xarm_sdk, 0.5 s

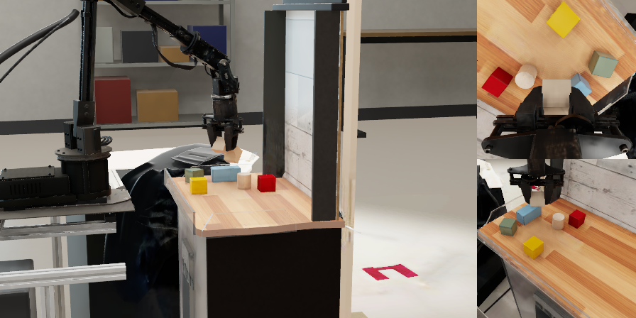R 281 90 89, 6 5 -100, -64 77 0, 29. Camera -47 -1340 357, 24 95 -20, 97 -24 -1
arm.set_servo_cartesian([280.7, 90.3, 89.4, 179.9, 4.5, -140.0])
arm.set_gripper_position(444)

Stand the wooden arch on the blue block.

arm.set_servo_cartesian([276.4, 118.0, 88.6, 179.6, 14.2, -160.1])
arm.set_gripper_position(0)
